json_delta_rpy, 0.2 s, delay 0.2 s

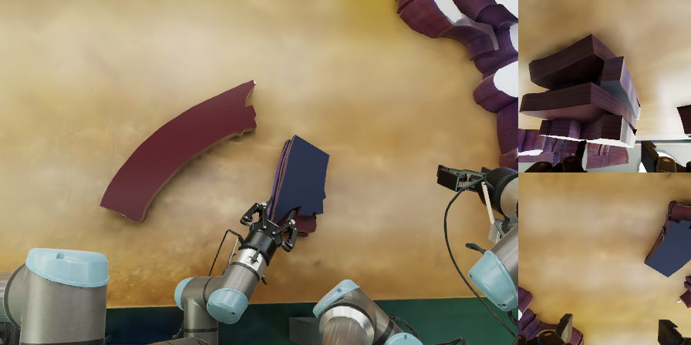R 375 -524 418, 48 1 -88, 0 100 2, 87. L 350 -229 104, 77 -48 -42, 52 86 -2, 59. Camera 147 -1 1236, 25 -15 -96, 0 -99 15

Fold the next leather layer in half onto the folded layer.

{"right": {"grip": 1.00}, "left": {"position": {"x": 1.6, "y": 30.9, "z": 45.1}, "rotation": {"roll": 3.4, "pitch": 5.6, "yaw": 0.7}}}
